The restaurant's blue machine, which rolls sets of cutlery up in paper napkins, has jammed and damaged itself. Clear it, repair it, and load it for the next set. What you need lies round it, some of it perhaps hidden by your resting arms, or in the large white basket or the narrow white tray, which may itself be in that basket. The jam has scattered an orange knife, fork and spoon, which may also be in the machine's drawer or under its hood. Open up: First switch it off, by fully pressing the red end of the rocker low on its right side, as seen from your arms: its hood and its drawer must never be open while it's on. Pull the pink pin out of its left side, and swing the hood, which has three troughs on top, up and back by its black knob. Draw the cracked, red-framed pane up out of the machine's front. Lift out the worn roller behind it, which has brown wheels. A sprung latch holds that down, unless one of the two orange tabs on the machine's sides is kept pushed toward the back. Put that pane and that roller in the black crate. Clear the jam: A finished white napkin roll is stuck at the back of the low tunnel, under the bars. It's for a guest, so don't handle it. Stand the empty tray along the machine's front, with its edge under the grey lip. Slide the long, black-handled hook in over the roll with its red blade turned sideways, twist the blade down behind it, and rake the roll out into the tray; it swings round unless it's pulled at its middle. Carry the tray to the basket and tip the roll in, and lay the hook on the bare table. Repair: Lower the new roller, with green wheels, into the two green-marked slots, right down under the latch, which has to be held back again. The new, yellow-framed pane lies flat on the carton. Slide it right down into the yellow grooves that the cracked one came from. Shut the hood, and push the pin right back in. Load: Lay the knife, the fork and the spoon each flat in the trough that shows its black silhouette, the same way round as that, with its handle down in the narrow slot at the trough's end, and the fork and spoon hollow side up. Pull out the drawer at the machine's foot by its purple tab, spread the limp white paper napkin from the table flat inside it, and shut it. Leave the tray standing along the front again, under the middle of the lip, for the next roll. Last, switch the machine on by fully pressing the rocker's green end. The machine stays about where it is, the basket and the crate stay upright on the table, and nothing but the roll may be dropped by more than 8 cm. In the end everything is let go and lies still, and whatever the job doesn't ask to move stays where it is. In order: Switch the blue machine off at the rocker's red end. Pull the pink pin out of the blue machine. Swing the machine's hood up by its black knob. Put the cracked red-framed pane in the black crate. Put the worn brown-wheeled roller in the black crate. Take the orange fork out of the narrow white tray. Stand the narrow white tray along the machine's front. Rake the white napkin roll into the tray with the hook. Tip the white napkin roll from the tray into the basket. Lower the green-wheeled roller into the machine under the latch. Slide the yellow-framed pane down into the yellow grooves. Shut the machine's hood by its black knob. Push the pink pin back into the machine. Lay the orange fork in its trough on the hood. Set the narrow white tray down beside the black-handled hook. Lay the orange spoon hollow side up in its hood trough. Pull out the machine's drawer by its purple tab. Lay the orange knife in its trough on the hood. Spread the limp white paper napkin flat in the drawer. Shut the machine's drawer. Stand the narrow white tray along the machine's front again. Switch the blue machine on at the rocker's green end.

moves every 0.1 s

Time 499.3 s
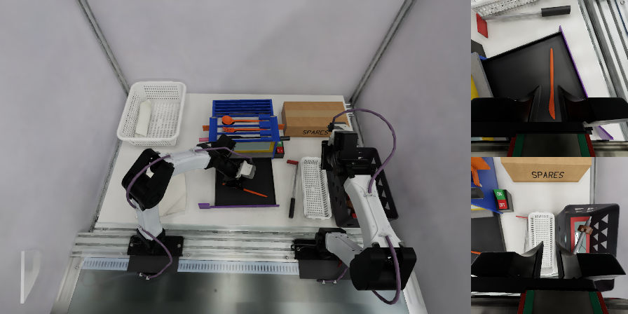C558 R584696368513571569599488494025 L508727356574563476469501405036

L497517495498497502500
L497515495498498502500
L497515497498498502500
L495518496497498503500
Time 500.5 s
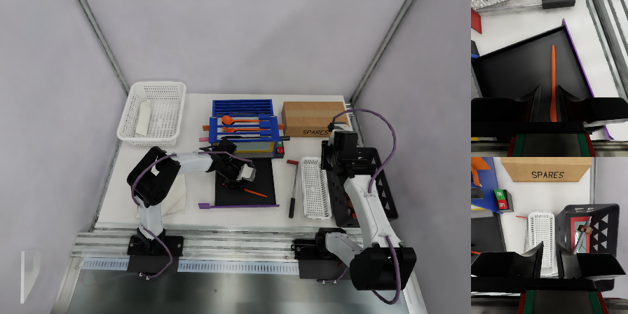C558 R584696368513571569599488494025 L509733357575562477469501405036

L494507494497498503500
L495505496499498503500
L495505497499499503500
L495505496
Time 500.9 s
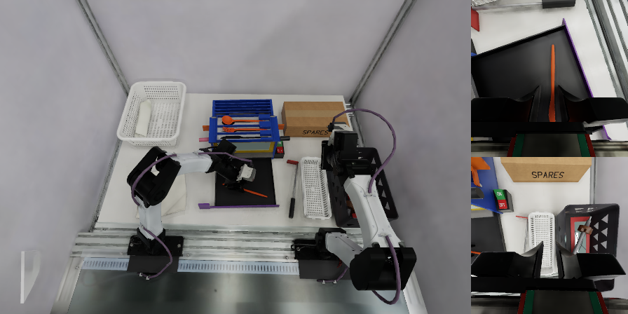C558 R584696368513571569599488494025 L509733356575562477471500404036

L495505496499500503465
L495505496499500503465
L495505497500500503478
L494505498500500503494
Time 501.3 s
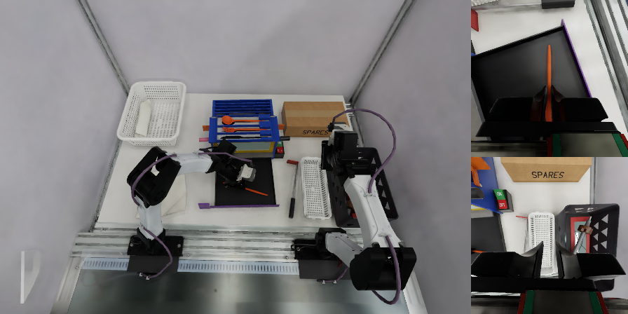C558 R584696368513571569599488494025 L509733356575562476471499404008

L495505498500500503494
L495505498500500503494
L495494498
L495483498
L495469502500499504494
L496454507501498504494
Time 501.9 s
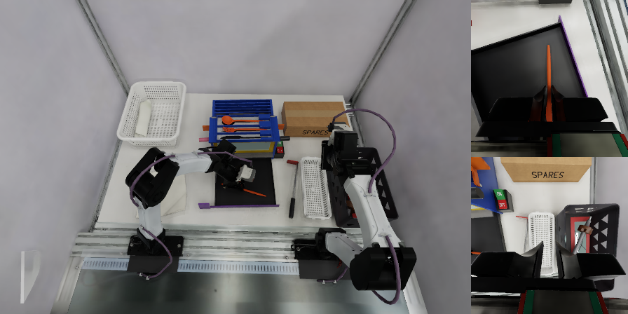C558 R584696368513571569599488494025 L507733354573564475471496404008

L500438523503495505494
L503427535506492506494
L502422542506490506494
L498425541503488507494
